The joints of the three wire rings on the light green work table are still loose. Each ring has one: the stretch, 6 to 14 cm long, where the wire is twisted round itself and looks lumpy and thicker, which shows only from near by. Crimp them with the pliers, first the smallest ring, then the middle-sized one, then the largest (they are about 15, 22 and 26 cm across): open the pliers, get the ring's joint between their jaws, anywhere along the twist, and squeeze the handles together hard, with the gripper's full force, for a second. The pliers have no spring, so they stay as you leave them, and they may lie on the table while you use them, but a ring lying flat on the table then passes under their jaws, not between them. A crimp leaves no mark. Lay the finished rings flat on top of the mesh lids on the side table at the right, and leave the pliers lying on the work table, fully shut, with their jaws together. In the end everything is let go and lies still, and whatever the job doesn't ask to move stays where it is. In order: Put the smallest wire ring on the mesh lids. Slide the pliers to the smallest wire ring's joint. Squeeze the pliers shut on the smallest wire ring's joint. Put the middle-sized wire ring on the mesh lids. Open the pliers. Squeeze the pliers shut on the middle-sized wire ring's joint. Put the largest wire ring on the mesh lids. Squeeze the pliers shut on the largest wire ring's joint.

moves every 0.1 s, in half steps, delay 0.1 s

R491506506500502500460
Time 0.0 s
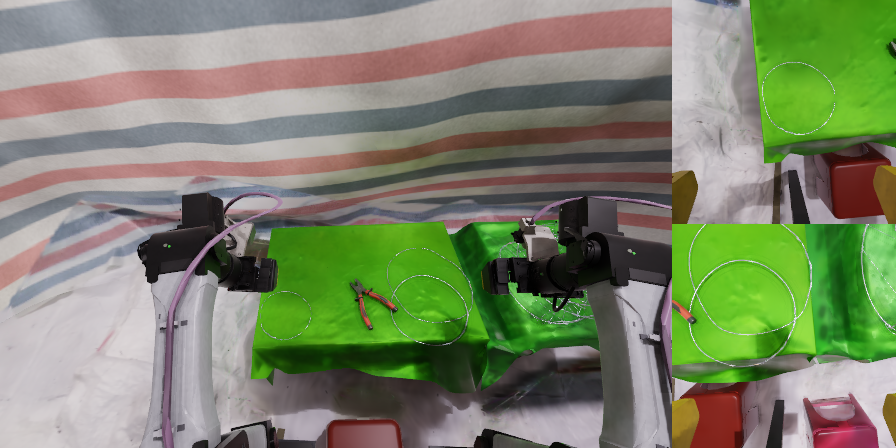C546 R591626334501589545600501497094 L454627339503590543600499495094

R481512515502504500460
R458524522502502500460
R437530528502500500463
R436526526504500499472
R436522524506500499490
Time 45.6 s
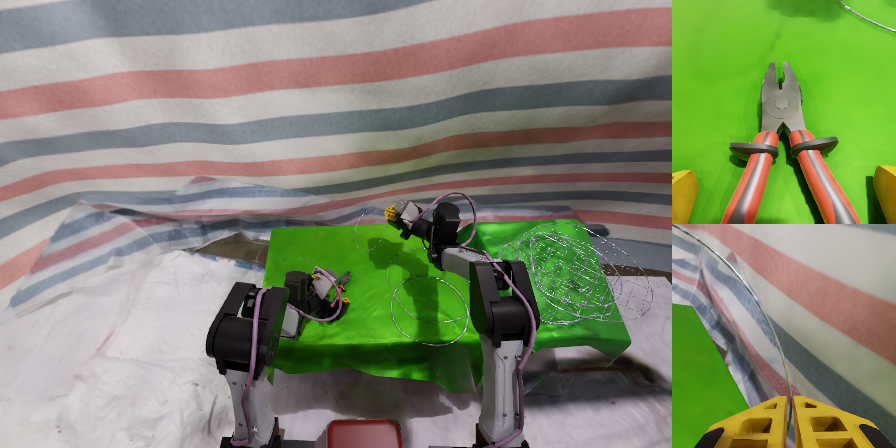C546 R540654416424505565555453569003 L500696372558551563574500432094

R584498498455528525498 L472442461
R584508492453530526498 L459450448504500499500
R585516486453530526498 L449482432
R584518482453530526498 L449500424496500501500
R584518474453530528498 L457506434
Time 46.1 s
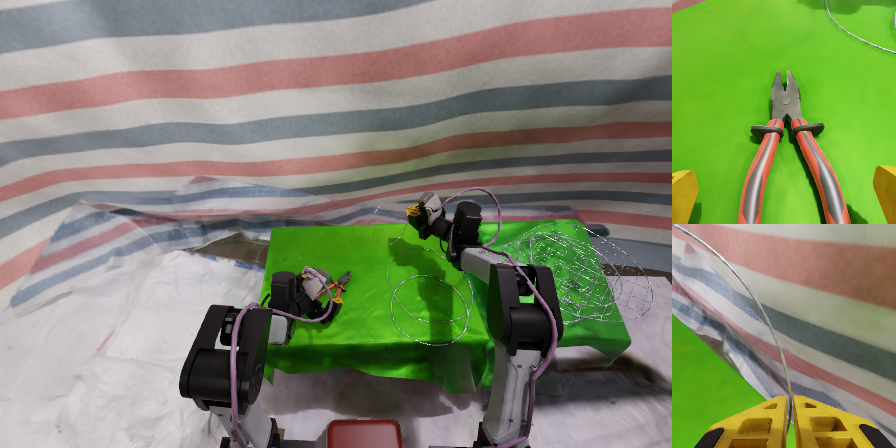C546 R557655416437514576573479565003 L493688365557550565575501434094

R583518470455530527498 L466502444502502500500
R582520464458532529498 L478504458
R581522460458532529498 L483506465502502500500
R553516471468522522498 L491498480
R552516469470522522498 L495492487506502501460
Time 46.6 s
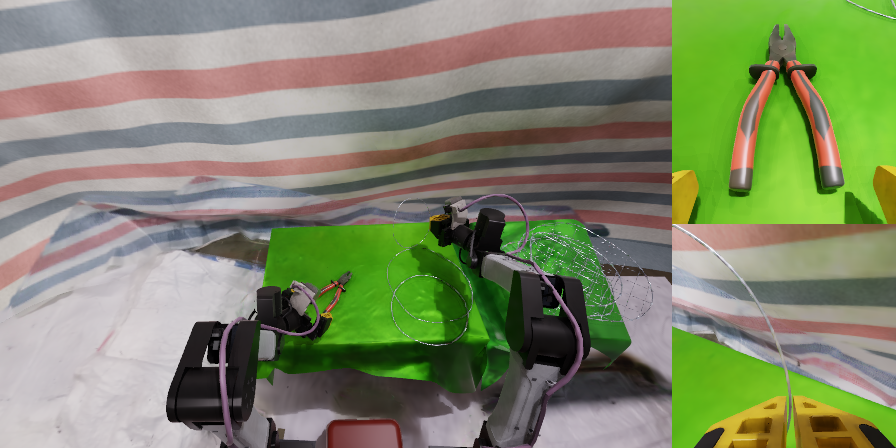C546 R575658410452526584587506549003 L487691357556552564576498435094

R557518464469524524498 L495490489506502501460
R544516467474518519498 L496490491506502501460
R553514465474524521498 L496490491506502499460
R559514461472526521498 L498488492506502499460
R564520450467532526498 L498490492506502499474
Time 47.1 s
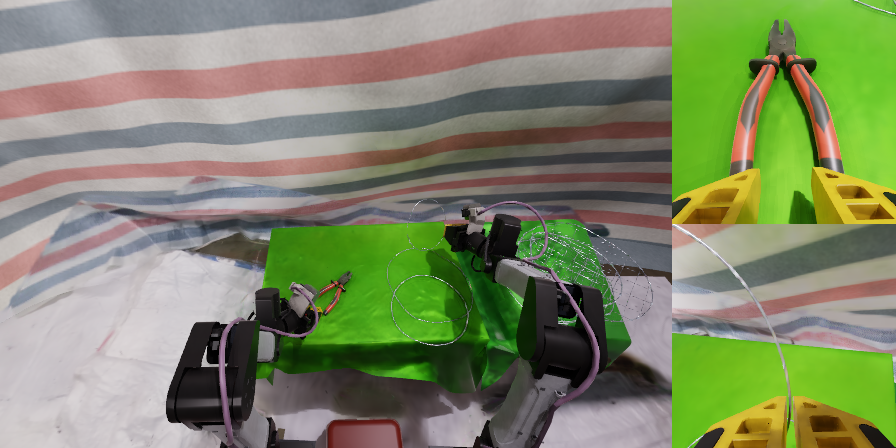C546 R585662404461534585592522533003 L486691356556552564576499435018

R574520447466536529498 L498490492506502499491
R571520446466538529498 L498490492
R567522447466538529498 L499490494
R563524446466538529498 L500490498
R561524446468540528498 L500494500
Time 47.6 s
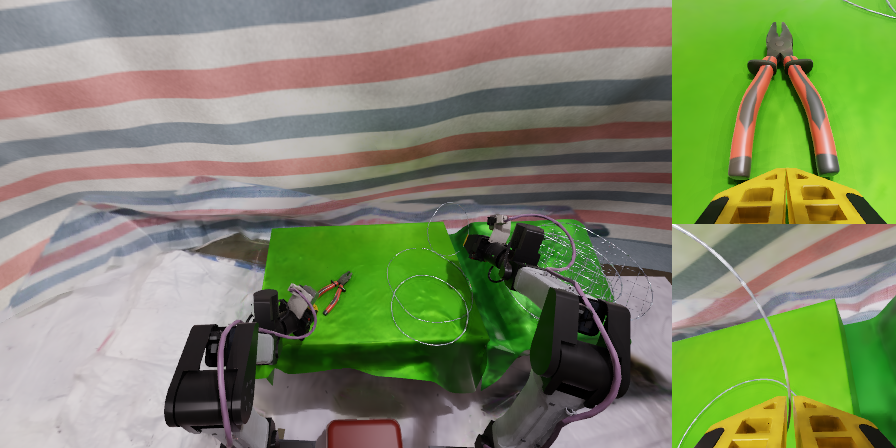C546 R600665395476546586592539505003 L486690355557551565575499434000

R562524448468540530498
R558522451468542530498
R557522454470542530498
R557518455472544527498
R557510462474544527498
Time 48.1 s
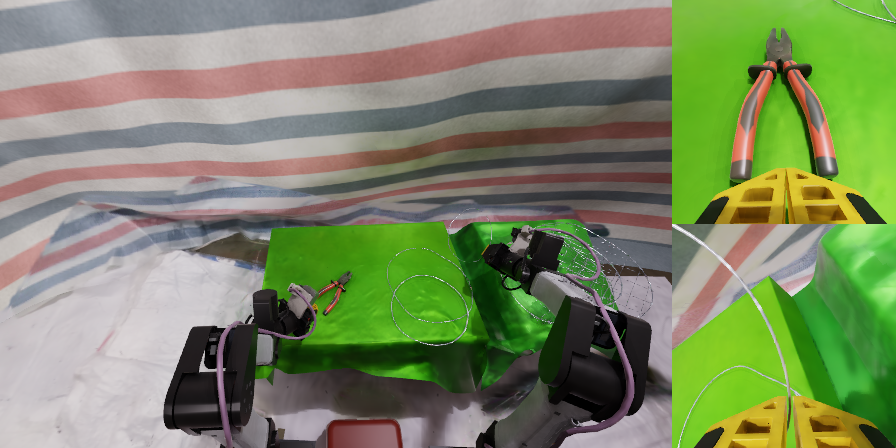C546 R613670384492560579580551469003 L486690355558550565575500434000

R558504466475546526498
R558496474477548524498
R558494478479548524498
R557496480479548524498
R557504482477550524498
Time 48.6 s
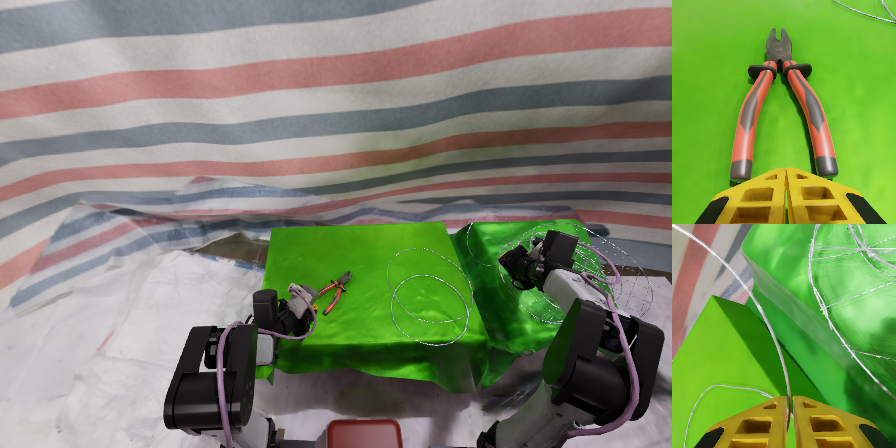C546 R623671379504570572562554444003 L486690355558550565575500434000

R557514482475550524498
R557524482473550525498
R555534481472552527498
R555534479471552525498
R555532479471552525498
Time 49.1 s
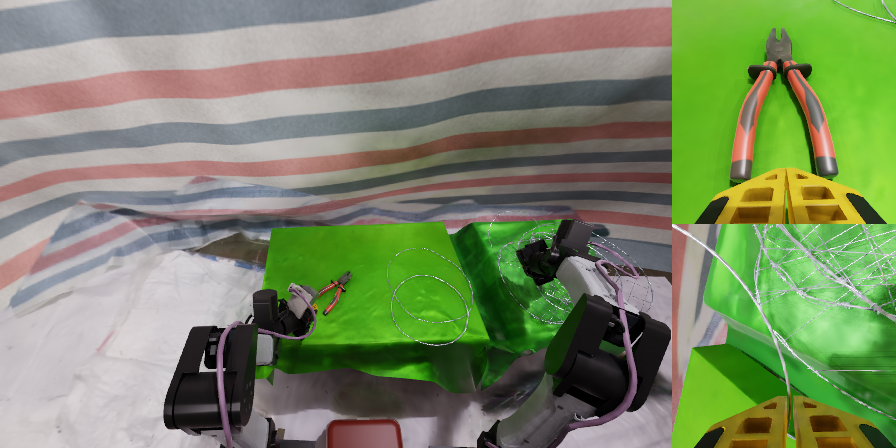C546 R634669378516578561536553423003 L486690355558550565575500434000

R554530477471552523498
R555532472471554523498
R552534467470554522498
R548534462470554522498
R547536458470554520498
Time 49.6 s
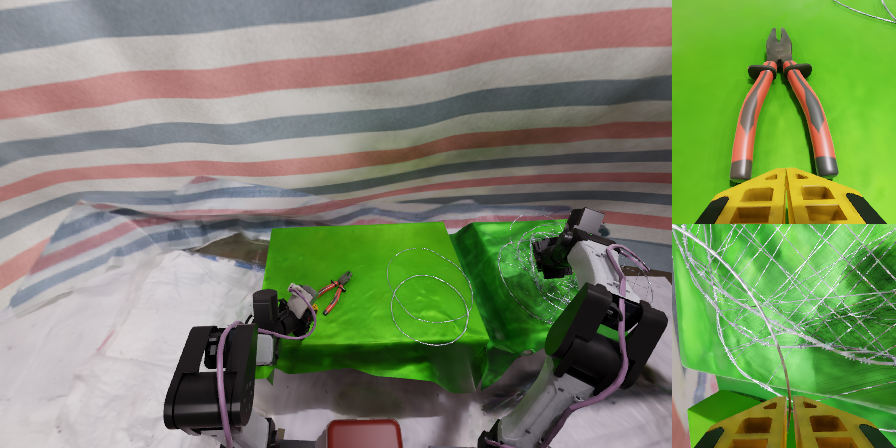C546 R646669376524586545504545411003 L486690355558550565575500434000

R546534452470556520498
R547534446467556518498
R542534436467556518498
R540534427467554516498
R535538422469552516498
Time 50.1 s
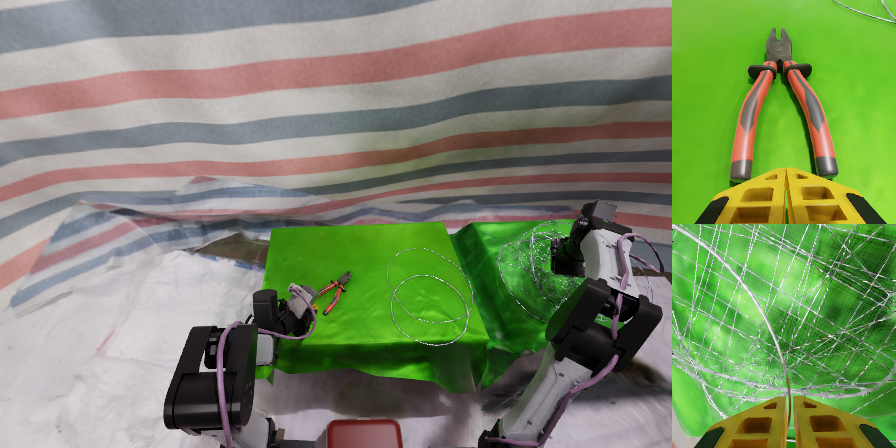C546 R656670371529592527472535411003 L486690355558550565575500434000

R535538424470550513498
R521536442474536510498
R518544463480524509498
R513550478481516509498
R518554488485512508498
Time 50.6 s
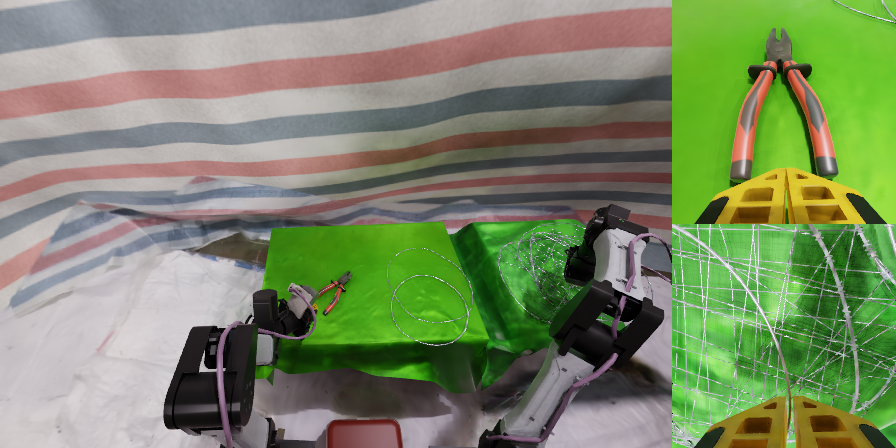C546 R663672363530595511450526417003 L486690355558550565575500434000

R516552488487510505498
R510544483487508505498
R509536486489506505498
R508536490489504505498
R509540494489502505498
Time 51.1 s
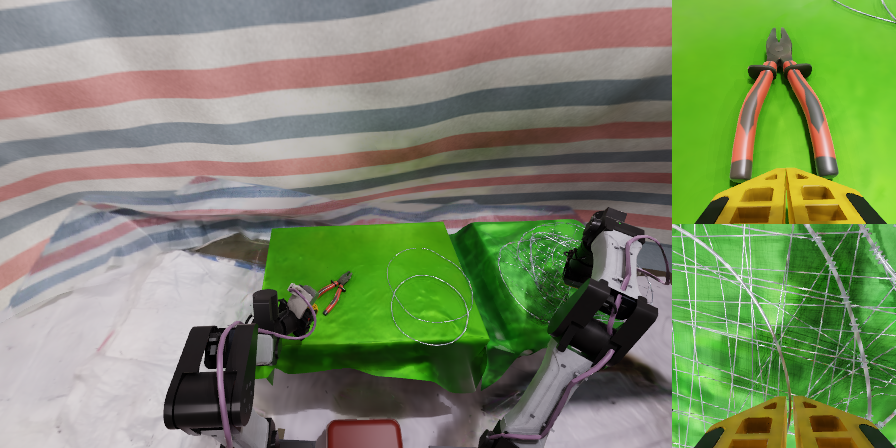C546 R665676364529595509447524419003 L486690355558550565575500434000

R508544492489502505498
R508544490489502505498
R506538490489502505498
R506532490489502505498
R504528491491502504498
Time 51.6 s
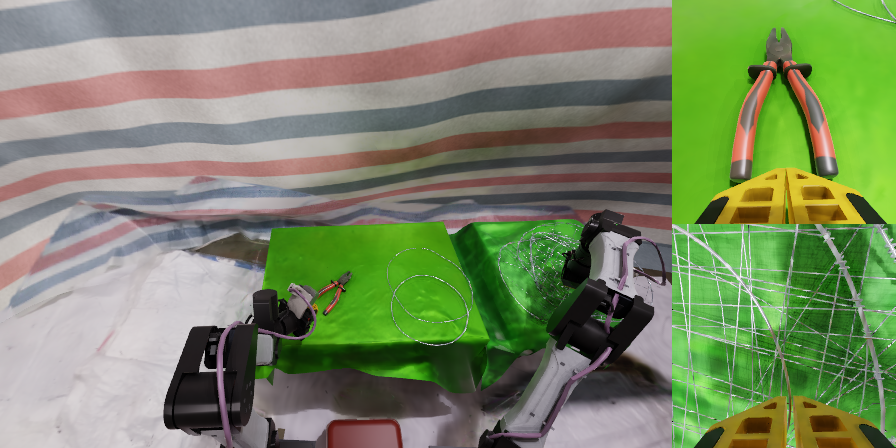C546 R666679365529595508447523419003 L486690355558550565575500434000

R501526485489502505498
R500526484489502505498
R500526484489502505498
R498524484491502504498
R499518488493502504498
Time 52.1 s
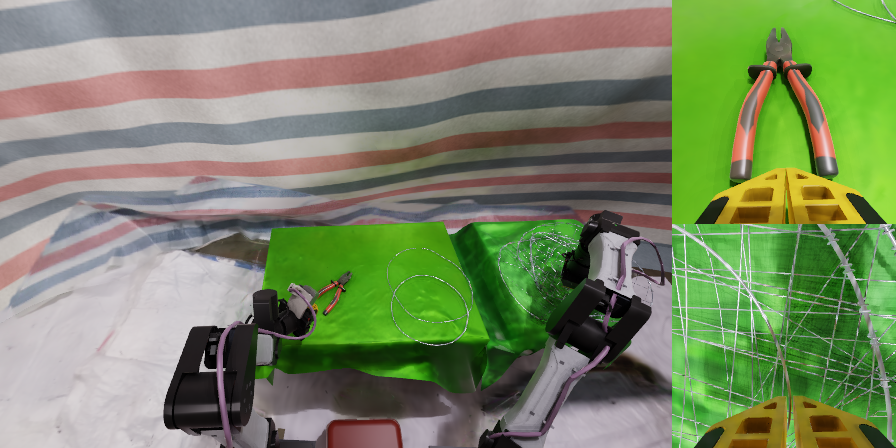C546 R667681365528596506446521418003 L486690355558550565575500434000

R498508492
R497504497
hold
hold
R501498504
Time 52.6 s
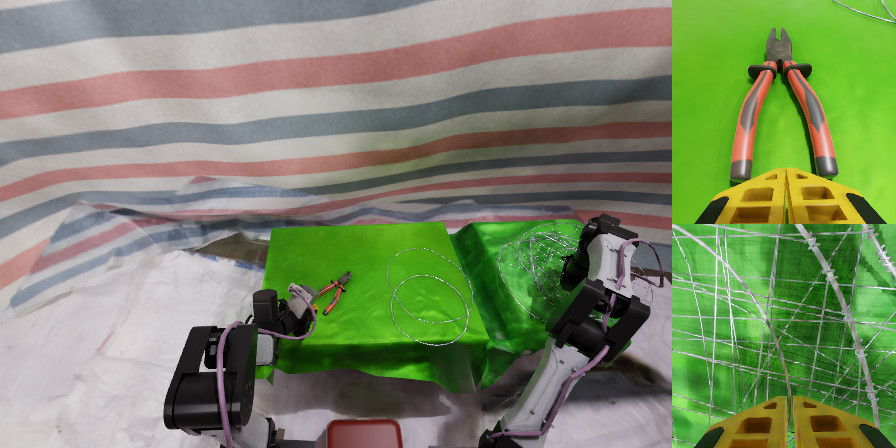C546 R667682363527596503445518418003 L486690355558550565575500434000

R501498504
hold
hold
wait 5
R500500500500500500516
R500498500500500500516
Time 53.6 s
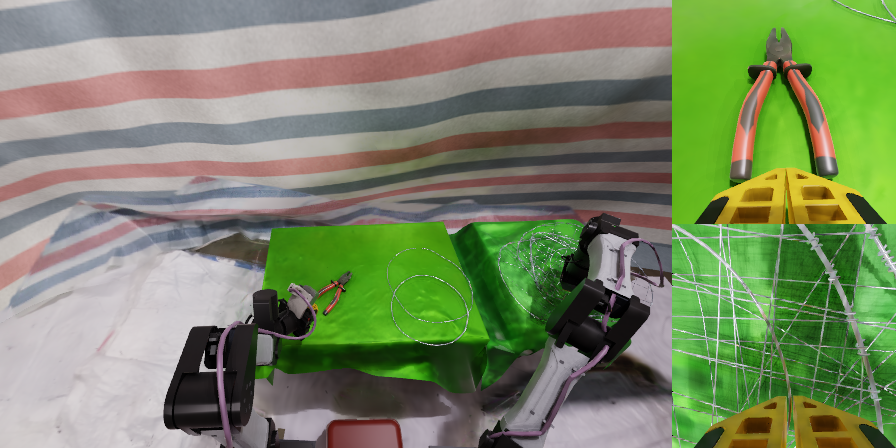C546 R667682363527596503445518418004 L486690355558550565575500434000

R500496502502500500512
R503494503501500498500
R503482505507498494500
R504470507510498491500
R484460510512488489500
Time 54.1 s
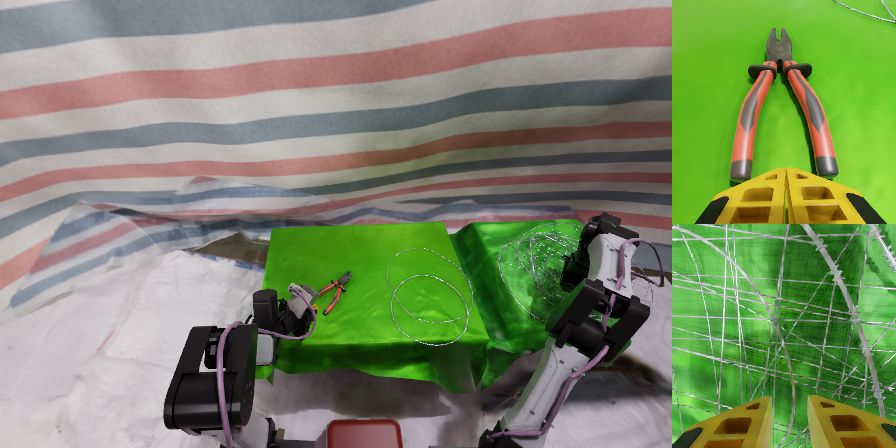C546 R667683364528596504445519418017 L486690355558550565575500434000

R464440515512480489500
R440430525512468489500
R421438541510458489500
R423454541506460492500
R420466534505456497500
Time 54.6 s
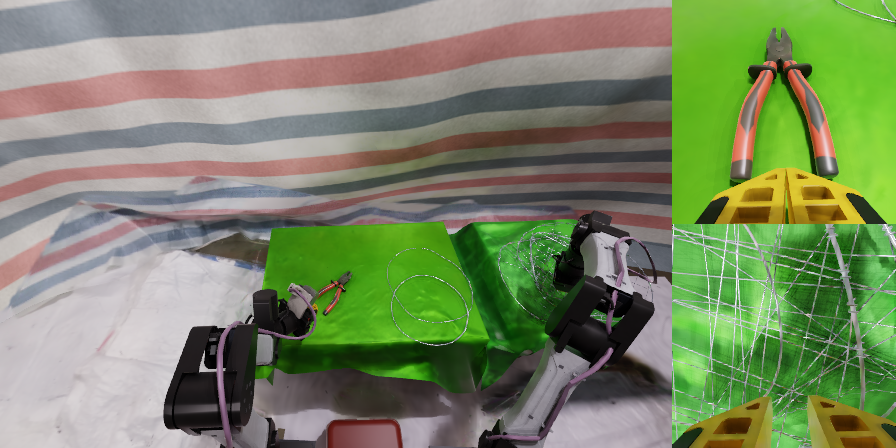C546 R659679365530595508456521413017 L486690355558550565575500434000

R419472523503456497500
R425470514504460499500
R419462515506456499500
R411460515508454498500
R420464509506458499500
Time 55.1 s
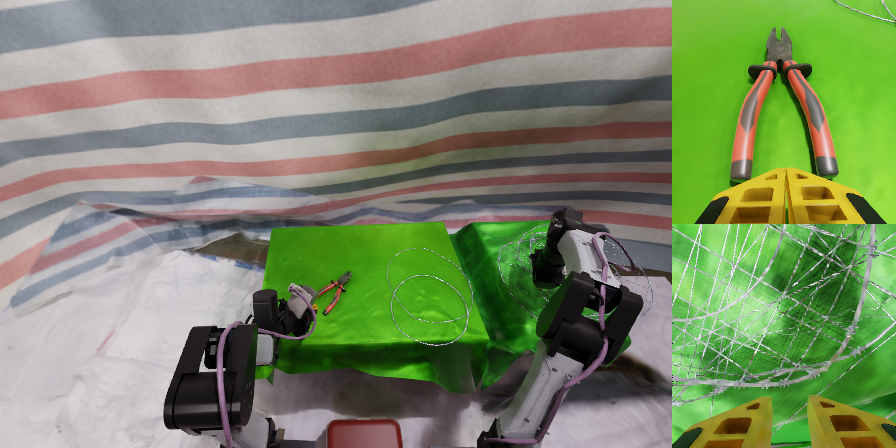C546 R645680368527596511477518404017 L486690355558550565575500434000

R415466506506456499500
R413468504506454499500
R419472499506458499500
R413470498506456501500
R409470499508454500500
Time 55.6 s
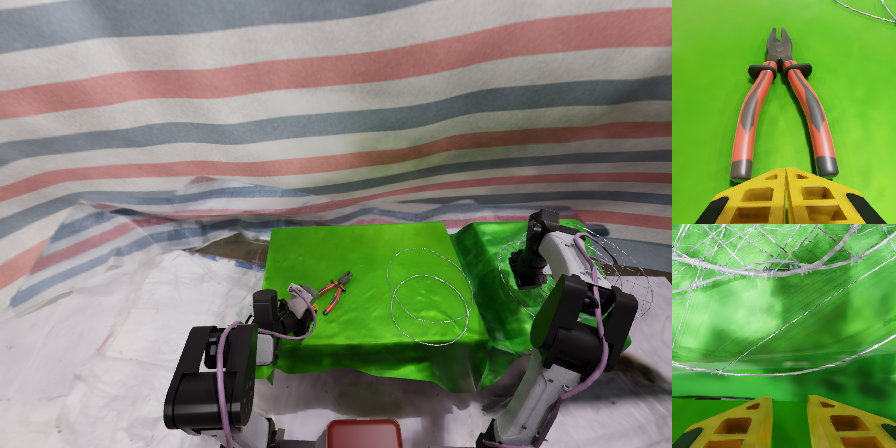C546 R630679367523596514500515401017 L486690355558550565575500434000

R419474497506458501500
R413474498506456501500
R411476499506454501500
R419478495506458501500
R413476496506456501500
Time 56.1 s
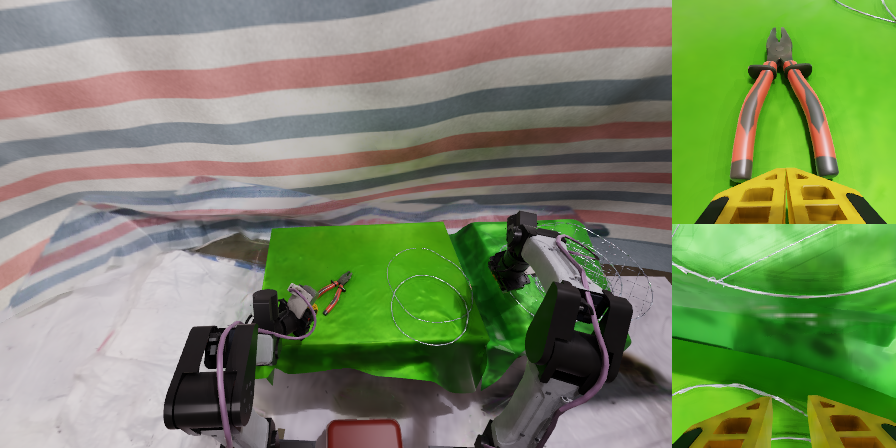C546 R615678365519597518524513404017 L486690355558550565575500434000

R409476499506454501500
R419478499506460501500
R414480500507458502500
R410480501505456503500
R418480501505460503500
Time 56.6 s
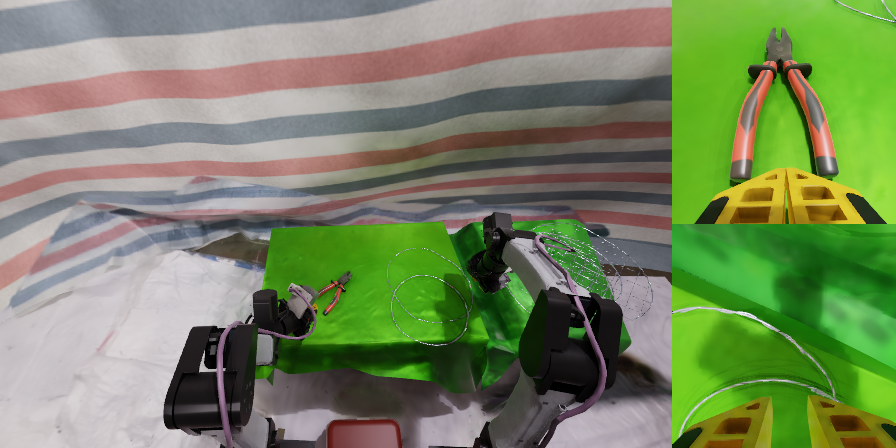C546 R600677365515597520545511412017 L486690355558550565575500434000

R410480501505458503500
R407482500505456503500
R417482497503460503500
R411482497503456503500
R409482497503456503500
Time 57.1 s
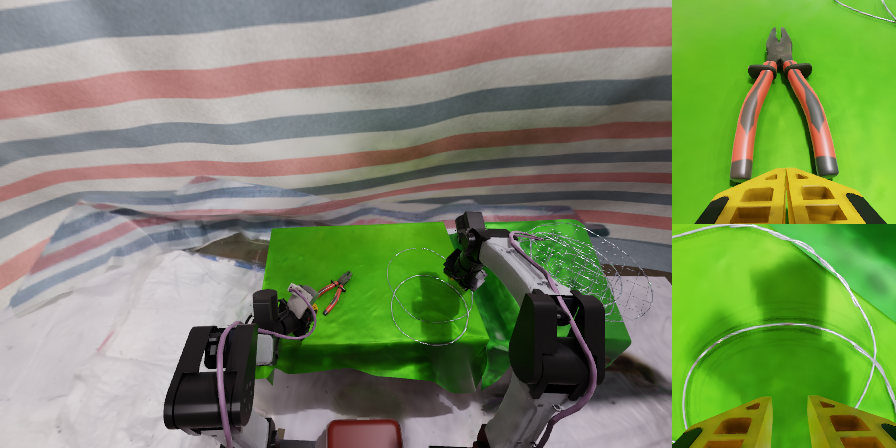C546 R585677367510597522565510425017 L486690355558550565575500434000

R415482498503460503500
R409486499501458504500
R407488500499456504500
R416492502499460504500
R413506498495458503500
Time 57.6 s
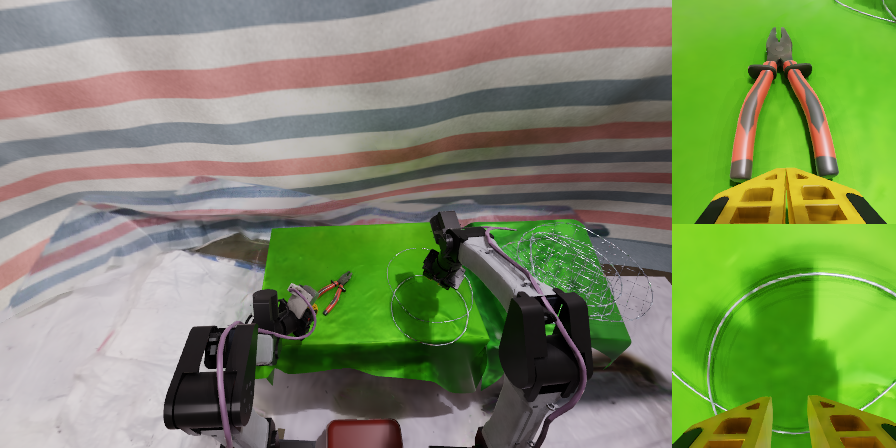C546 R569676367505597523581510442017 L486690355558550565575500434000

R411520490490456502500
R422520490490460502500
R418526483489458505500 L501502506502498501500
R421528480488458503500 L501504512504496501500
R427526478490462502500 L501504514506496501500
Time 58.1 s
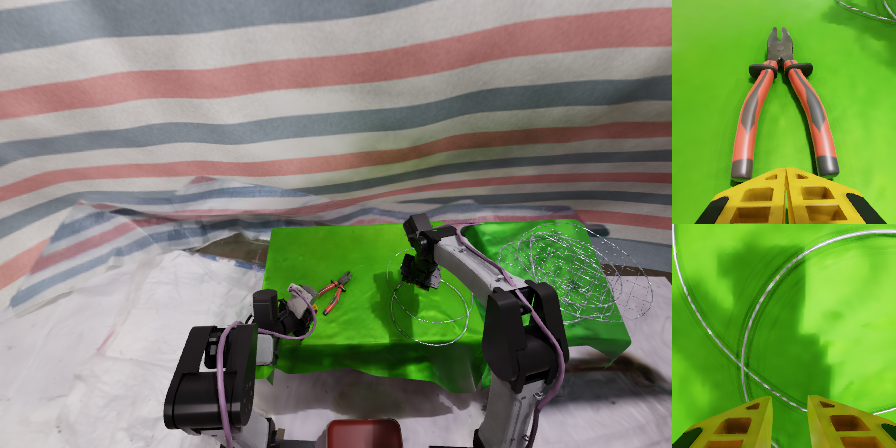C546 R555681366501598518592506462017 L486690356557550565575500434000

R434526475488464503500 L506508515506498501500
R445522476491470504500 L510508516506498499500
R455520476491474504500 L512508514
R460518479493478504500 L512506514
R464516480493480504500 L510500514506500499500
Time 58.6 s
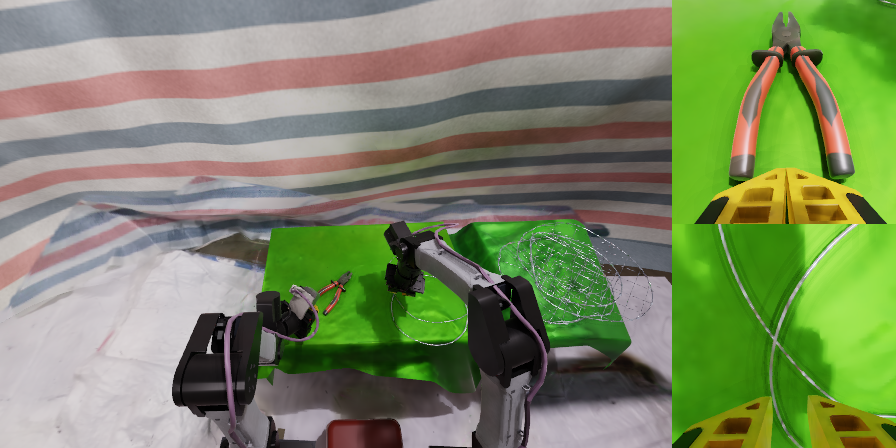C546 R546686363500599513597503478017 L486694357555551566576500436000

R469514481493484506500 L509496512
R473512482493486506500 L511496512
R475512481493486506500 L511496512504500499500
R474512479493486504500 L513498511
R474514477493486504500 L511498512
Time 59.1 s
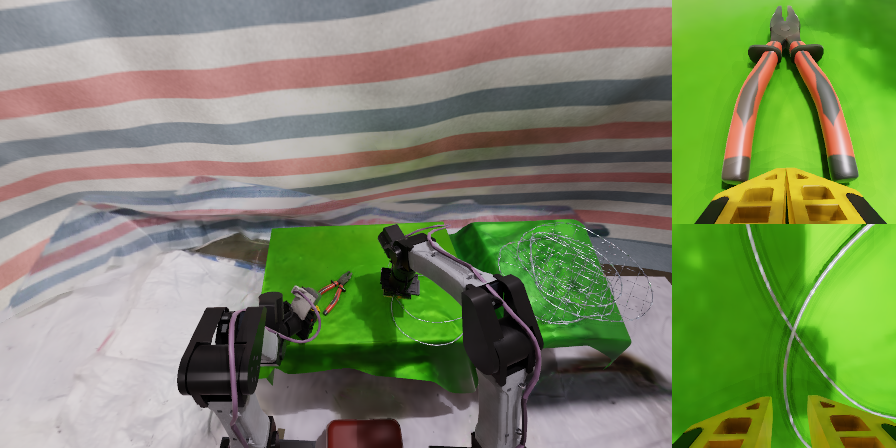C546 R543688362500599510599502483017 L487696357555551566577500436000

R476512477493488504500 L510496514504502499500
R481510480495490503500 L507496513
R485508481495492505500 L507496511
R488508482495492505500 L506496509
R488508482495492505500 L506496509
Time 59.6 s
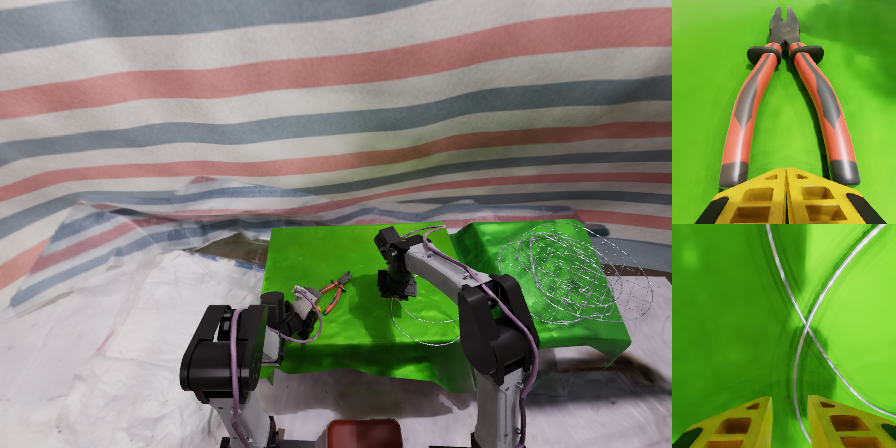C546 R541689361500600509599501486017 L487696358555551566576500436000

R488508482495494505500 L506496507
R488508484495494503500 L505496505
R488504486495494503500 L503496503
R492500492 L500496502
R497500495
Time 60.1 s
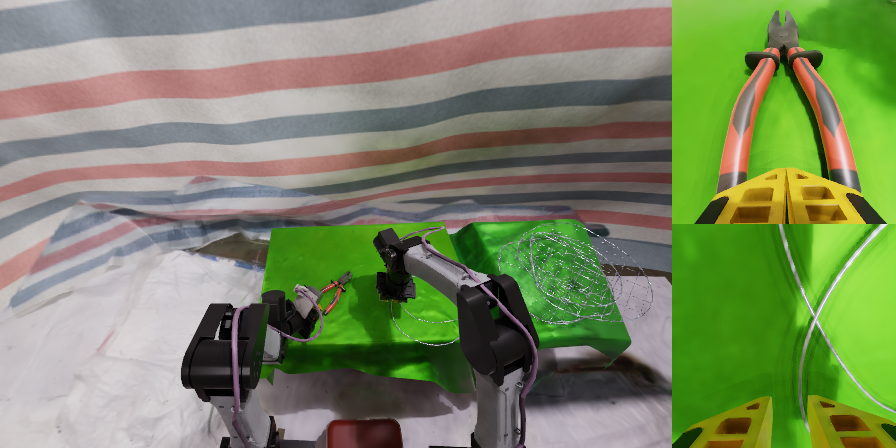C546 R540690359498600508599503488017 L488696359556551566576500435000

R499500496
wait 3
R503510497
R507518496498500499500
R509528494495500497500
R508528498495500497500
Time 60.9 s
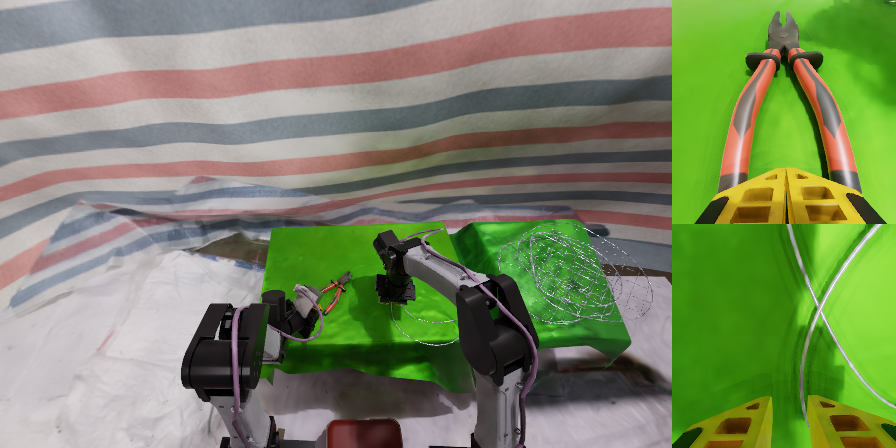C546 R540691358498600505599503489017 L488696359556550566576500435000

R506530501495502497500
R506526501495502497500
R508524500
R507516502
R507516502498502499500
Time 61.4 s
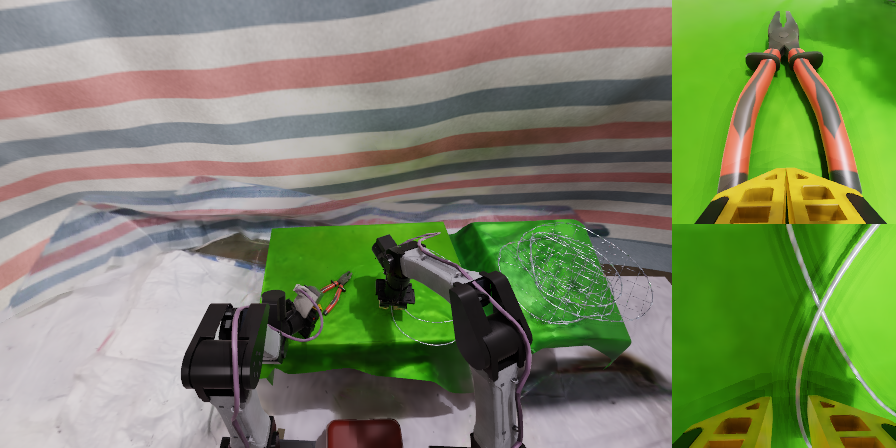C546 R540696356500600501599501490017 L488696359556550566576500435000

R507518504
R507518502498502499500
R505512505
R505508505
R505506505
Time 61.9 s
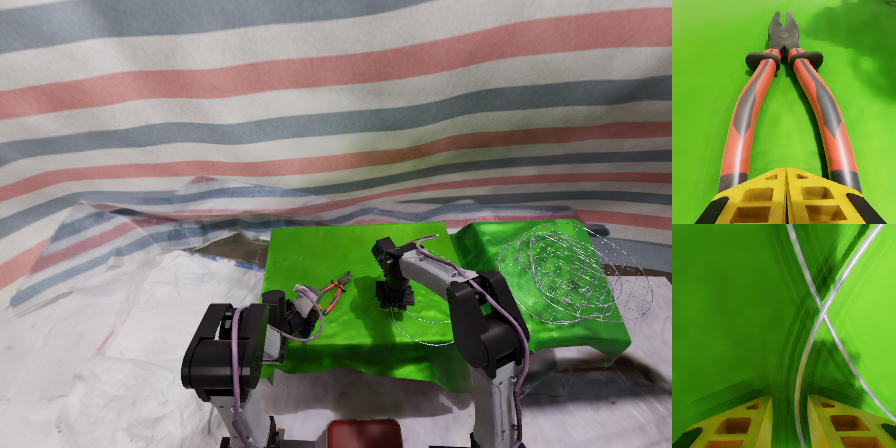C546 R540698356500600500599500490017 L488696359556550566576500435000

R505506505
R505508505
R505508505
R505506505
R505506503
R502506501
R502506501
R502506501
R502506501
R502506501
R502506501
R502506501
R502506501
R502506501
R502506501
R502506501500500498482 L500500500500500500516
R502504501500500498482 L502500500500500500516
R502504500498500499495 L500498500500500500526
R502500500 L500498500500500500515
R500492502502500500500 L500498500500500500518
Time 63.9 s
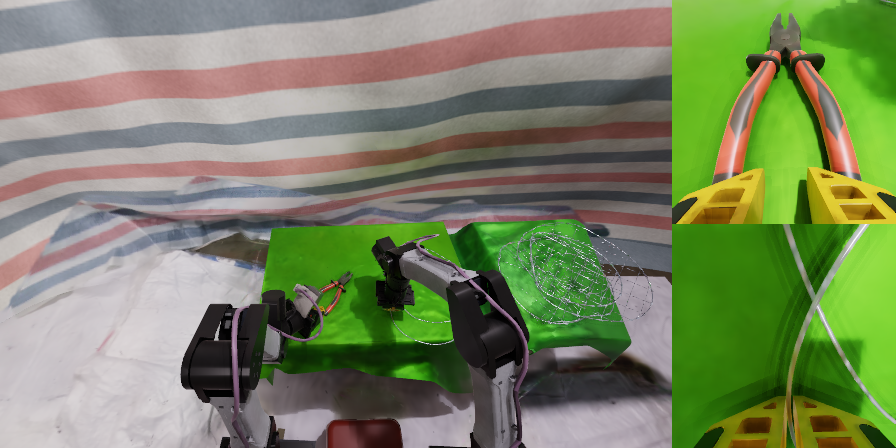C546 R541698356500600500599500490003 L488696359556550566576501435026

R499484504504500501500 L500500500498500500511
R495458514514502507498 L500500500498500500506
R489432521521502511498
R483406533531506517498 L500498498496500499500
R477380541539508524498 L501496496494500499500
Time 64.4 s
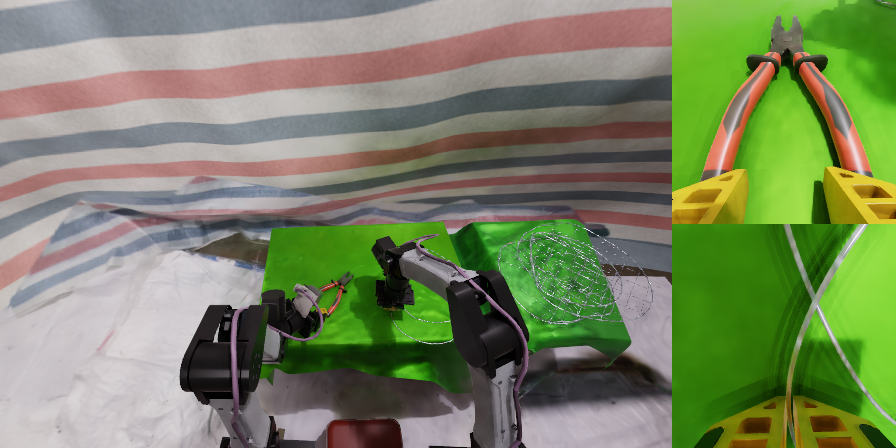C546 R540697357499600502599501489003 L488695359556550566576500435040

R479378540539508524498 L501494496
R478374538537510526498 L501480504
R476376537537510526498 L502470510500498500500
R477382534535510527498 L503466512
R474368537538510530498 L511476520502496500500
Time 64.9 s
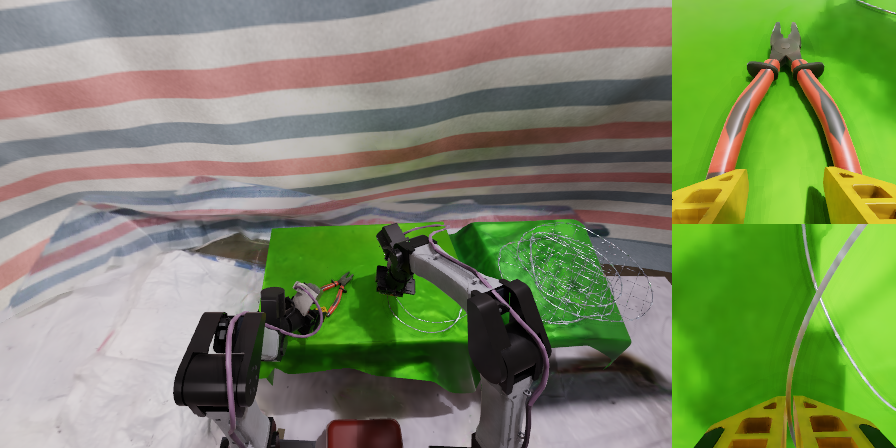C546 R537684363489598518598513487003 L488692359556551565576500435040

R472358540541510533498 L517490529
R476362537540510531498 L517500529
R472356540543510535498 L521508534498496500500
R471350542544510539498 L525516535
R474360537541510535498 L524520533
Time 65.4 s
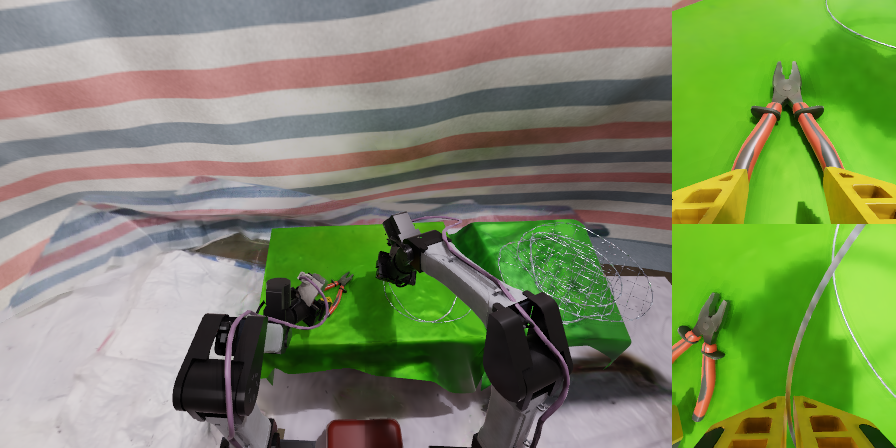C546 R534671368478592533595528485003 L493688363557549566576501435040

R472354540542510539498 L520512532499498502540
R469348542544510545498 L513506530500498502540
R472362536538508540498 L509508522500498502536
R470358538539506544498 L505512513498498500516
R467354541541506550498 L499514506498496500508
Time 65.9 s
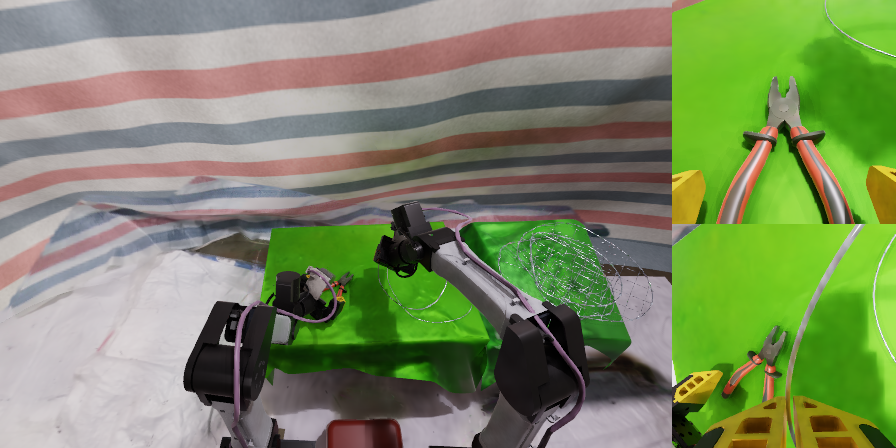C546 R530659374465581546587546484003 L497688367558549565575500434090

R464348546542504556498 L498512507
R471362534538502546498 L498512507
R469360532538502548498 L498512507
R465362533537500551498 L499510506
R462358540536498557498 L499504506
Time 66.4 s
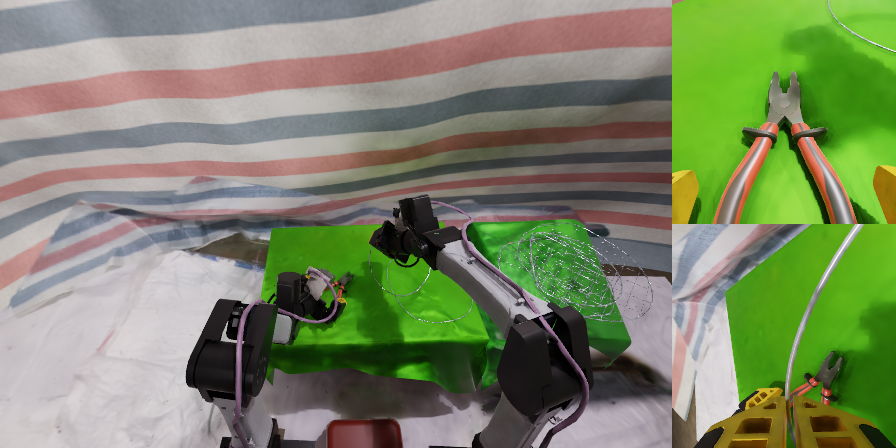C546 R525649382450566556573567487003 L497690368557550565576499435094

R460362547533494562498 L501498504
R457370553531492562498 L501496504
R451386561528486563498 L500496502
R446390566527482561498
R449400564528482557498
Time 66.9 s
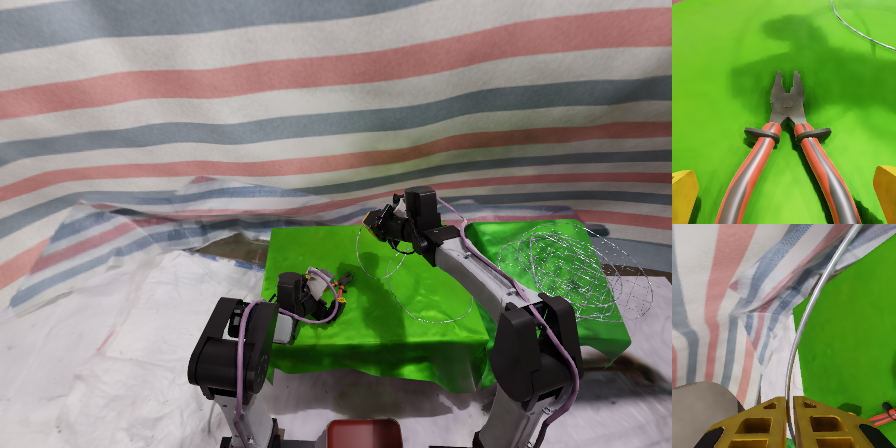C546 R519641392433543560549587492003 L497690368556550566576500435094

R456404556531482552498
R464424529530486540498
R469436507527490528498
R476442493526492521498
R479450489522494515498
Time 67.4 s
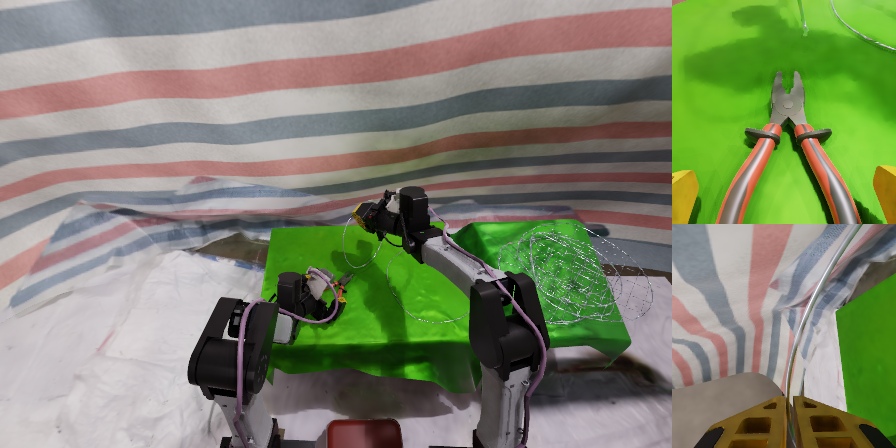C546 R513642402423525558529596498003 L497690368556550566576500435094

R483452490519494512498
R482458486517494510498
R482460484514494509498
R481462480514494507498
R479462480514494507498
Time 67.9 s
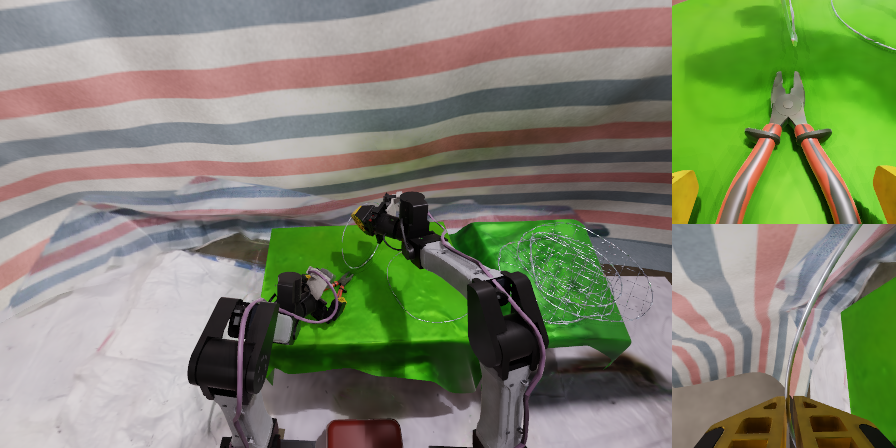C546 R513644401422522559527596499003 L497690368556550566576500435094

R477462481514494505498
R477460481514494505498
R479460482514494505498
R482460484512494505498
R484460483512496505498
